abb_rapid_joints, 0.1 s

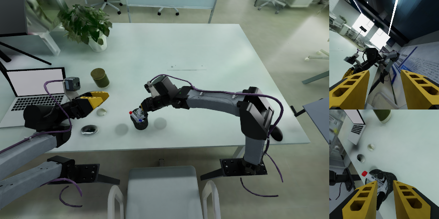R joints 54 117 87 -13 -15 30, 290 70 129, 21 71 -67, 57 -65 -51, 26. L joints -15 59 19 71 58 -69, 205 200 326, 22 -94 27, -77 1 64, 59. Camera -84 6 728, 50 -4 -86, -4 -100 3
T_ROB_R: MoveAbsJ [53.9,117.2,86.7,-13.3,-14.5,30.2], vmax, fine, tool0;
T_ROB_R: g_MoveTo 26.2;
T_ROB_L: MoveAbsJ [-14.9,59.1,19.3,70.9,58.4,-68.7], vmax, fine, tool0;
T_ROB_L: g_MoveTo 59.1;

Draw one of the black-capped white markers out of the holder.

T_ROB_R: MoveAbsJ [53.6,118.0,88.4,-10.6,-16.1,28.3], vmax, fine, tool0;
T_ROB_R: g_MoveTo 27.4;
T_ROB_L: g_MoveTo 59.8;
